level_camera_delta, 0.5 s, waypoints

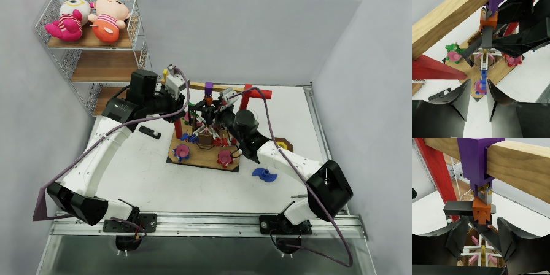R 27 671 536, -61 -3 79, 79 0 61, 48. L -72 629 481, 65 54 54, 65 -2 -76, 27. Camera 953, 2 86 51, 100 -3 0

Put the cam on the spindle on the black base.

R509503487499500499501 L381559499497445501499
